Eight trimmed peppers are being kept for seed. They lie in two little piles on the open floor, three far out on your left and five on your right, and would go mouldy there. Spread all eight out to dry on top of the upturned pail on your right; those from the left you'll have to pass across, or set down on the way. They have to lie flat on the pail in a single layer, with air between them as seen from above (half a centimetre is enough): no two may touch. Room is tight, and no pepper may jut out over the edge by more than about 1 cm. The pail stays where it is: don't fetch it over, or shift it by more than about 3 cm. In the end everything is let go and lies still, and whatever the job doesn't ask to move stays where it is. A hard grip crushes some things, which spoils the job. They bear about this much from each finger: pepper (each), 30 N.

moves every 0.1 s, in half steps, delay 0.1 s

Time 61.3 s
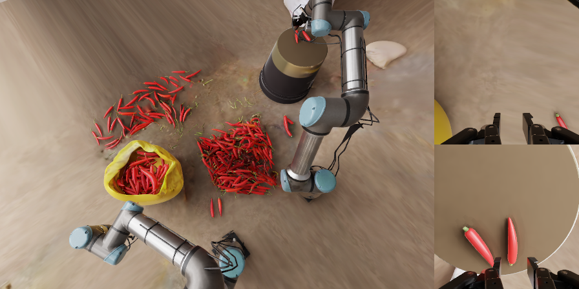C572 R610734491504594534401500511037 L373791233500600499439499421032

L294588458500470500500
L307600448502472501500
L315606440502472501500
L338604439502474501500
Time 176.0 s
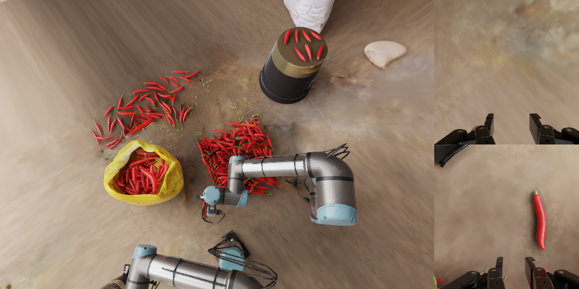C572 R492813272500600500400500509031 L404779186500600500495500400049

R467520470
R466520469
R466520469
R466518469
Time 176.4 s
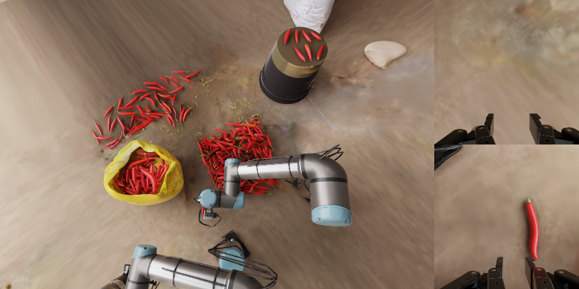C572 R488815268500600500400500509031 L404779186500600500495500400049

R466518469
R467520470
R467520470
R469522472
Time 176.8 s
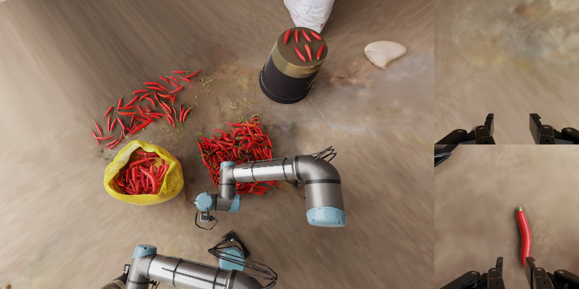C572 R484817265500600500400500509031 L404779186500600500495500400049

R469524472
R470528473
R474532475
R480538480
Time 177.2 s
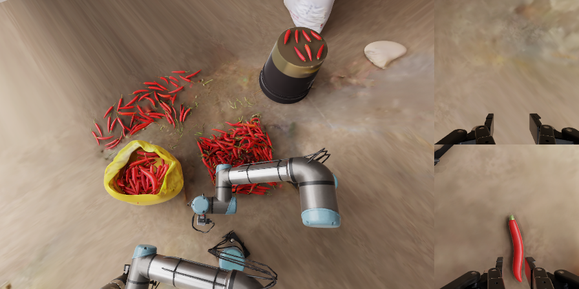C572 R480819261500600500400500509031 L404779186500600500495500400049

R485542486
R492546491
R496548495
R498544496
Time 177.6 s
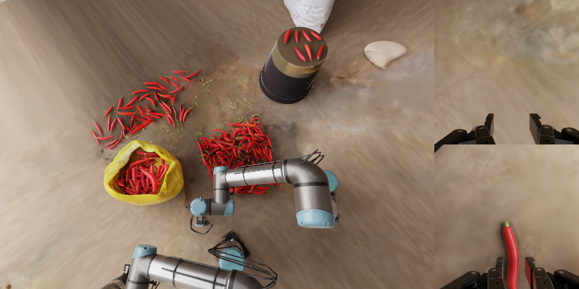C572 R478824260500600500400500509031 L404779186500600500495500400049

R501540498
R502530497498500499485
R503522500498500499485
R504514498498500499485
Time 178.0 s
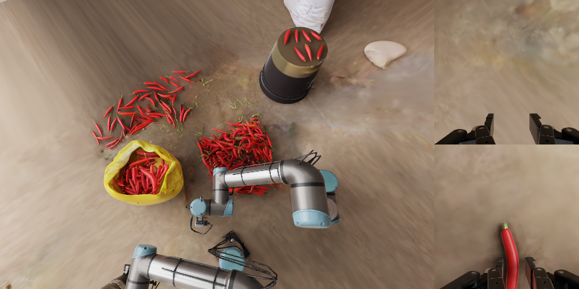C572 R477828259500600500400500509031 L404779186500600500495500400049

R503510500
R503508500
R503506500
R503506500
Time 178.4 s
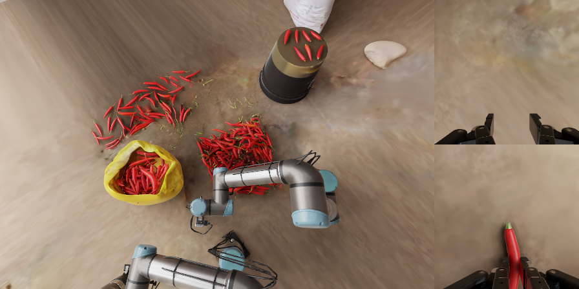C572 R477829259500600500400500509017 L404779186500600500495500400049

R503504500
hold
hold
hold
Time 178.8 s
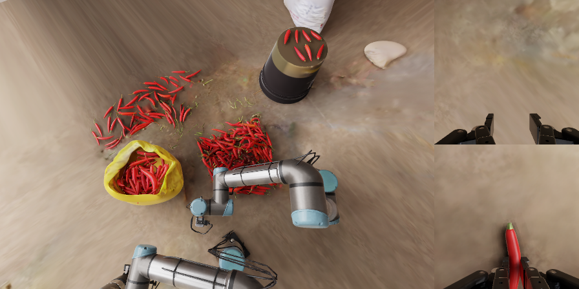C572 R478829259500600500400500509017 L404779186500600500495500400049

hold
R500488500
R498476499
R498466499
R497456500
R499450502
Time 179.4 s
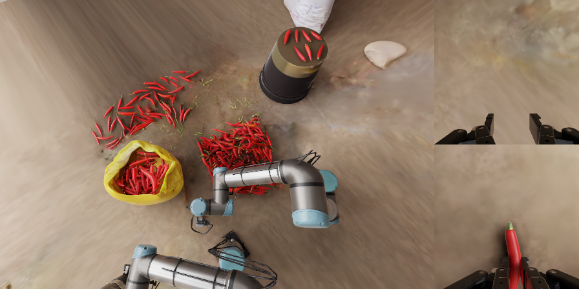C572 R478828259501600500400501509017 L404779186500600500495500400049

R502450504
R507452508
R510454513
R515458516
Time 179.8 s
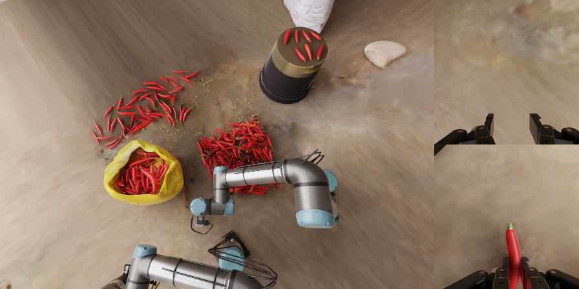C572 R479823260501600500400501509017 L404779186500600500495500400049

R521462518
R526466522
R528470523
R531472526
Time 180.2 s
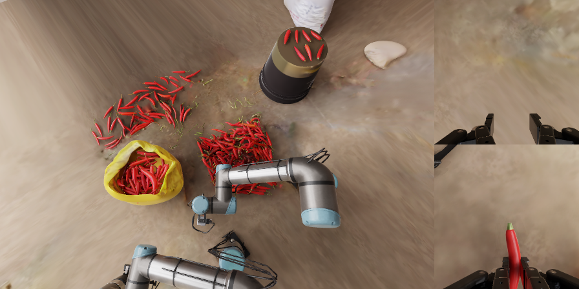C572 R481819262501600500400501509017 L404779186500600500495500400049

R531476526
R524480518
R522482517
R522484517
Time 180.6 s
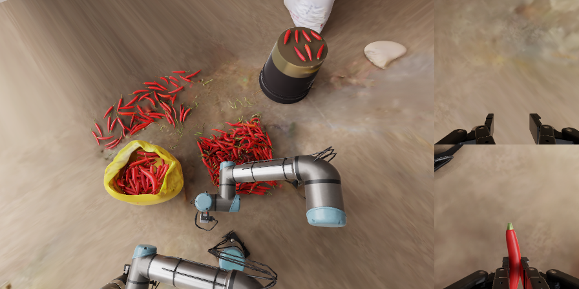C572 R485816264501600500400501509017 L404779186500600500495500400049

R520484517
R520484517
R518484516
R516486515
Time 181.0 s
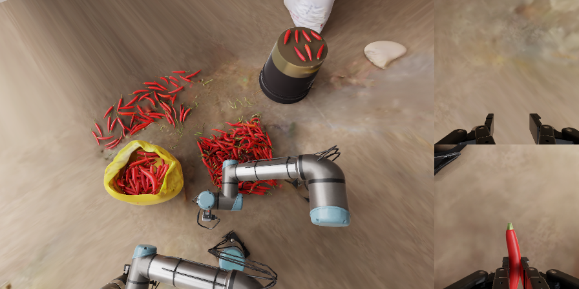C572 R488815266501600500400501509017 L404779186500600500495500400049

R515486514
R513488512
R513488512
R513488510
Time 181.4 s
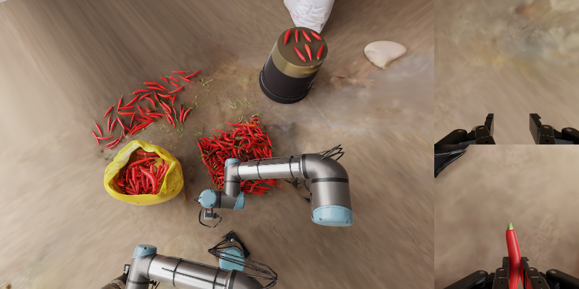C572 R490814268501600500400501509017 L404779186500600500495500400049

R511490508
R511490508
R508490509
R507492508
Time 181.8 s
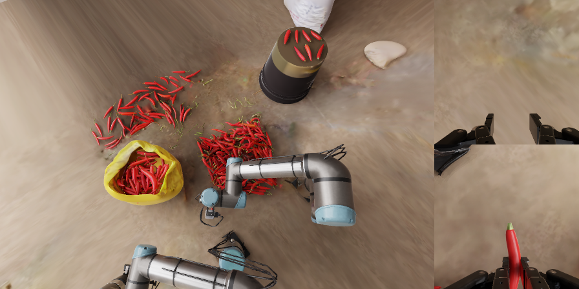C572 R491813269501600500400501509017 L404779186500600500495500400049

R505492506
R505492506
R505492506
R505492506
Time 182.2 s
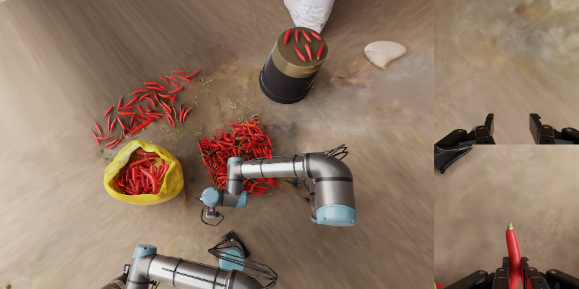C572 R492813270501600500400501509017 L404779186500600500495500400049

R505492506
R506492505
R505492504
R505492504
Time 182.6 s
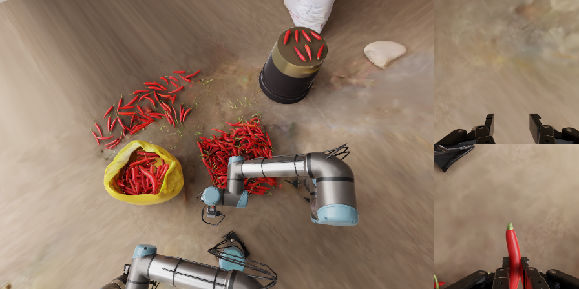C572 R493812270501600500400501509017 L404779186500600500495500400049

R504492505
R505492506
R505492506
R504494505
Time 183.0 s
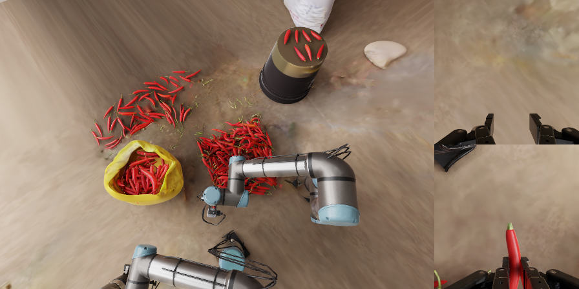C572 R493812271501600500400501509017 L404779186500600500495500400049

R502494504
R500494503
R499496502
R499496502
R500496500
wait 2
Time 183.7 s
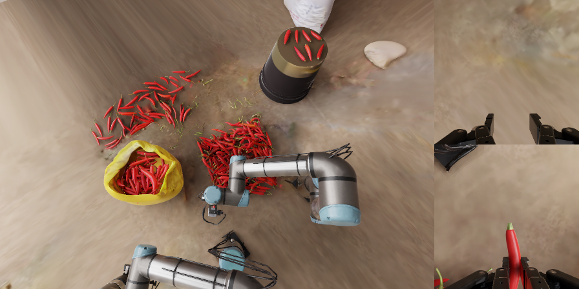C572 R494811271501600500400501509017 L404779186500600500495500400049

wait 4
R496500505
R492496517
R482488537500498500500
R472480564500494500500
R463470592500490500500
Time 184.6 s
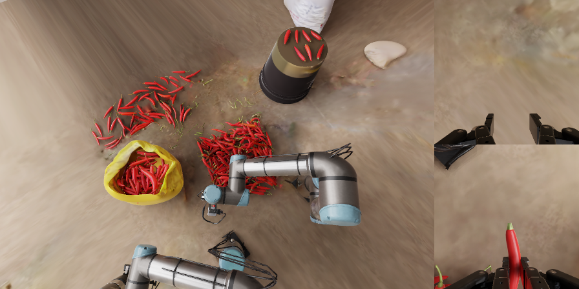C572 R493810273500600500400500508017 L404779186500600500495500400049

R455462624500488500500
R452454654500484500500
R452444684500482500500
R456436712500480500500
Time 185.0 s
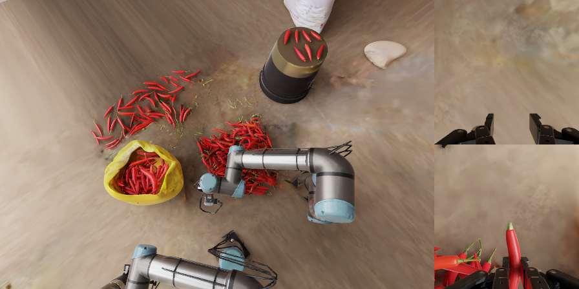C572 R488806286500600500400500504017 L404779186500600500495500400049

R464428738500478500500
R476420762500476500500
R486436706500482500500
R499432722500480500500
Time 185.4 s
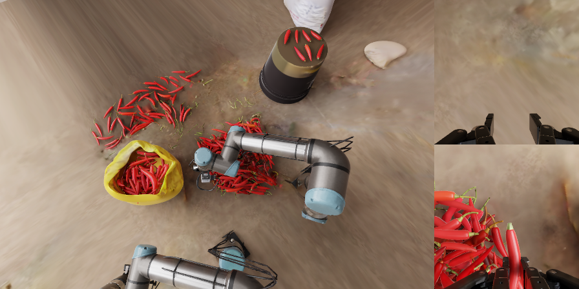C572 R483797313500600500400500495017 L404779186500600500495500400049

R516424739500478500500
R518440693500482500500
R534430722500480497500
R554420745500478497500
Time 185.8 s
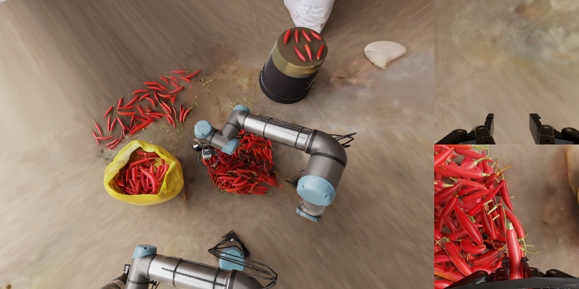C572 R484789340499600500401499486017 L404779186500600500495500400049

R549436699498482499500
R573424727500478500500
R598416743500476500500
R584432695500480500500
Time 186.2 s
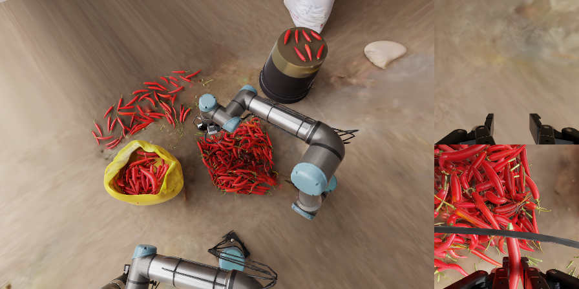C572 R490780366500600500402500478017 L404779186500600500495500400049

R610422717500478500500
R634414728500476500500
R614430682500482500500
R643422697498480499500
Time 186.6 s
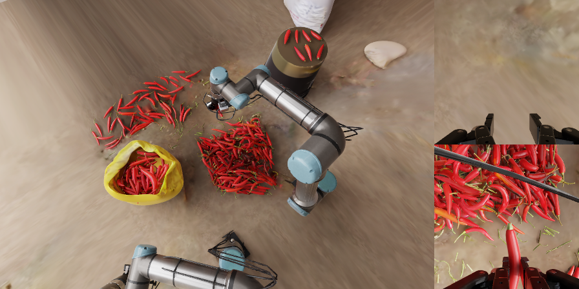C572 R502770392500600500405500469017 L404779186500600500495500400049

R668416700498478499500
R639432659498482499500
R664424668500478500500
R687418667500478500500
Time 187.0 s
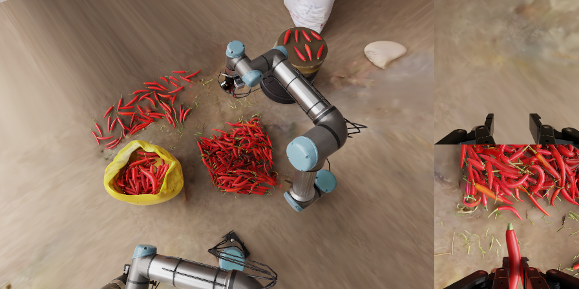C572 R520761415500600500408500461017 L404779186500600500495500400049

R652436631500482500500
R675430633500480500500
R691426628500480500500
R714420628500478500500
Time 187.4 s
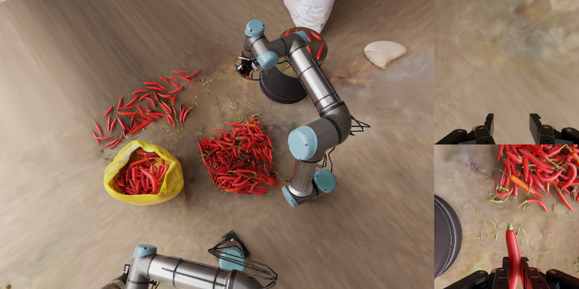C572 R540752433500600500411500454017 L404779186500600500495500400049

R673438596498482499500
R679438588498482499500
R677440577498482499500
R683438572500482500500
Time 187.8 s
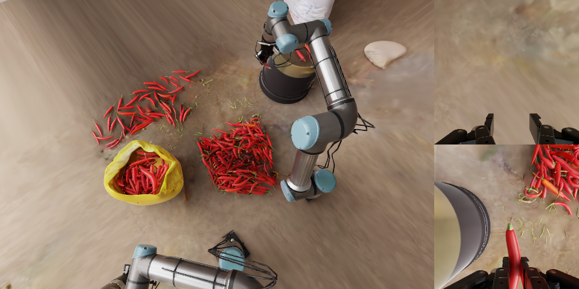C572 R562743446500600500416500446017 L404779186500600500495500400049

R682440564500484500500
R669444551500484500500
R647454540500486500500
R618464529500490500500
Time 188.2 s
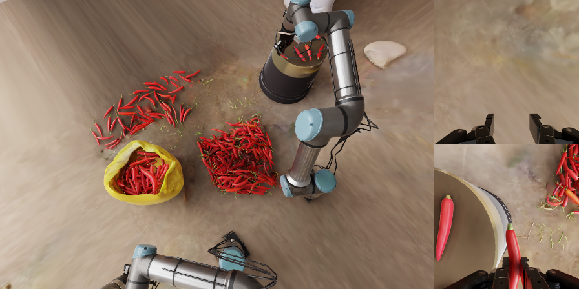C572 R584735454500600501419501441017 L404779186500600500495500400049

R586474519499492502500
R556484512
R532492507
R516498505
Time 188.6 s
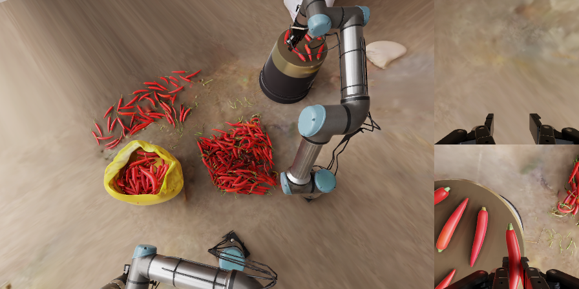C572 R595732456500600501422500438017 L404779186500600500495500400049

R508500503
R503502502
hold
hold
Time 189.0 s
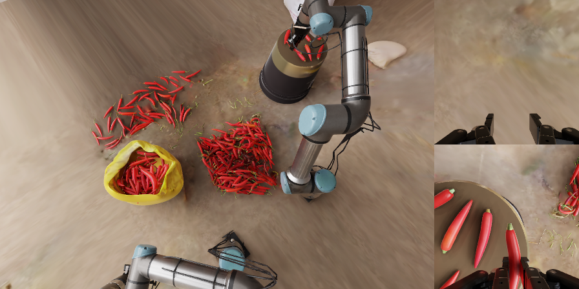C572 R597731457500600500422500437017 L404779186500600500495500400049

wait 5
R500510500
R500522500
R500532500
R501538498
R501538498
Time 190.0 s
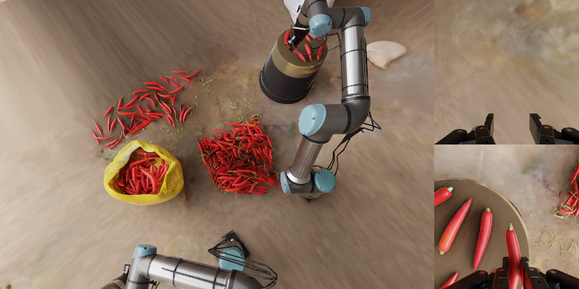C572 R597734457499600500422499437017 L404779186500600500495500400049

R501540498
R501542498
R501542498
R501542498
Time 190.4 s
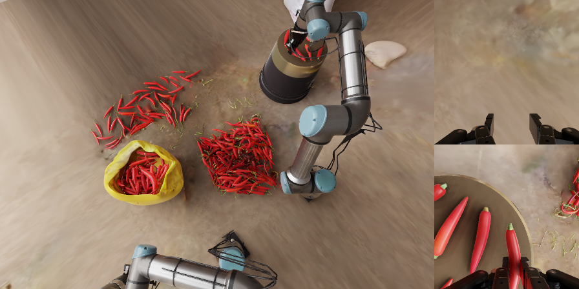C572 R597739457499600500422499437017 L404779186500600500495500400049

R501542498
R501536498
R500530497
R500520497501500498507
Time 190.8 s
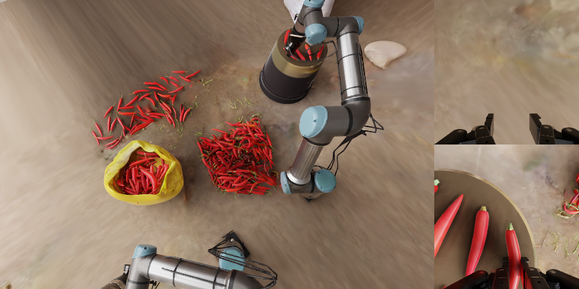C572 R597745457499600500422499437017 L404779186500600500495500400049

R500512497501500498507
R501504498501500498507
R501500498501500498506
R498498499
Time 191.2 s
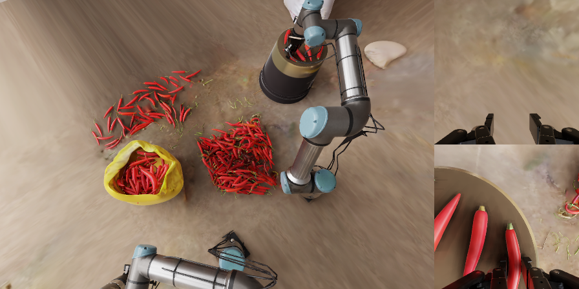C572 R597747457500600500422500437023 L404779186500600500495500400049

hold
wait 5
R502490501
R502482501
R502472501
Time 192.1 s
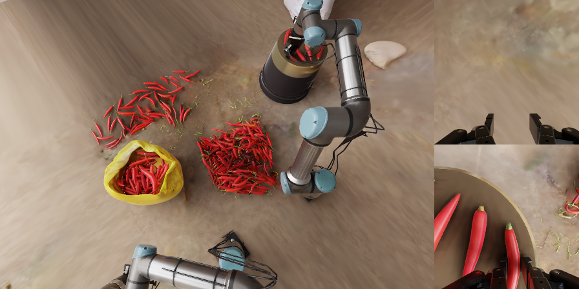C572 R597746457500600500422501437023 L404779186500600500495500400049

R502466501
R502464501
R502464501
R502462501499500502526
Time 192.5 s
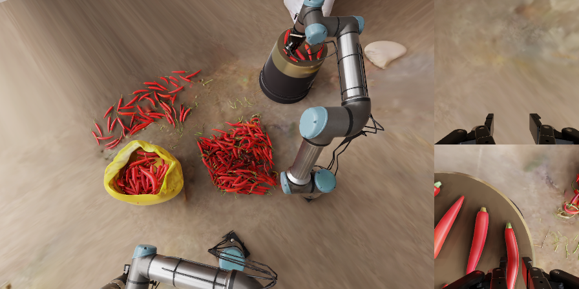C572 R597742457500600501422501437023 L404779186500600500495500400049

R502462501499500502526
R502462501499500502526
R502462501499500502526
R502472501498500499510
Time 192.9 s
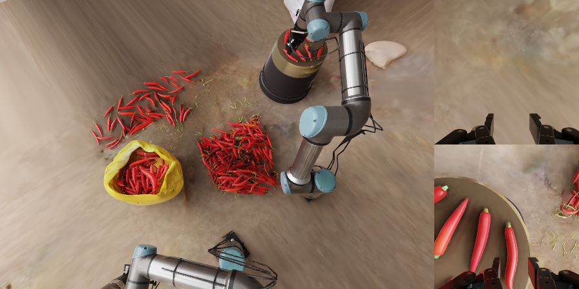C572 R597737457500600501422500437044 L404779186500600500495500400049

R502482501
R500492503
hold
hold
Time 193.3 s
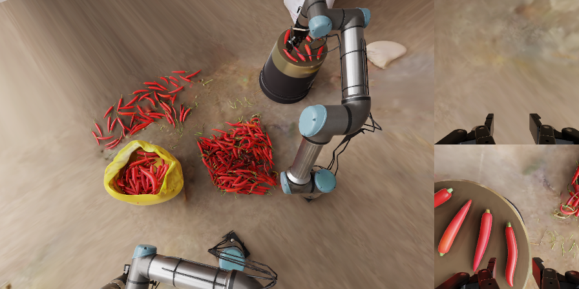C572 R597734457500600500422500437050 L404779186500600500495500400049

hold
hold
hold
R503496502505504504500
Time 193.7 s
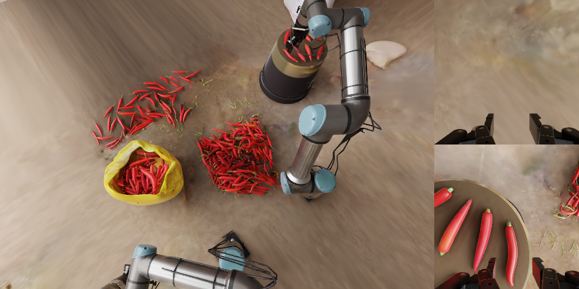C572 R597734457501600500422500437050 L404779186500600500495500400049

R509478512516512509500
R519452524531524516500
R530418533548538523500
R540392537560546530500
R546370535568550536500
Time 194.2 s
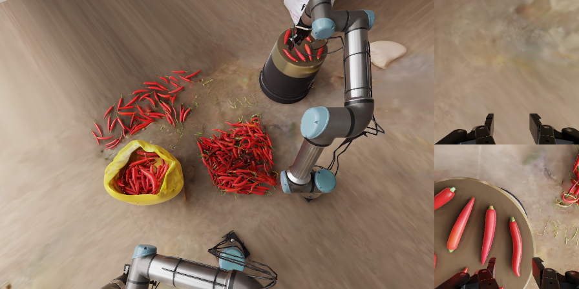C572 R599730460496599511417502444050 L404779186500600500495500400049

R548362526570548537500
R545368514564542535500
R536394505551532528500
R523426500534522518500
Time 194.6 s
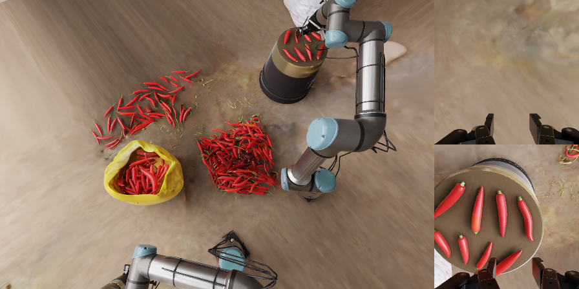C572 R604715464487591539407502463050 L404779186500600500495500400049

R514454498522512511500
R507474498511506506500
R504486498505504504500
R502492497
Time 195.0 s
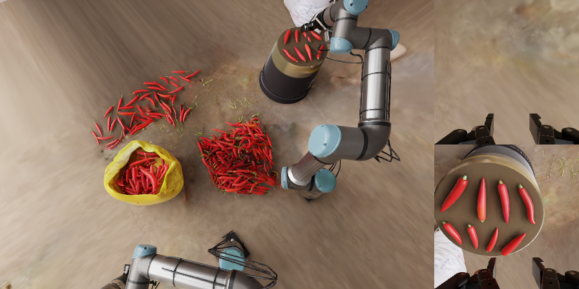C572 R606708464485585550405500470050 L404779186500600500495500400049

R502494497
R501496498
hold
hold
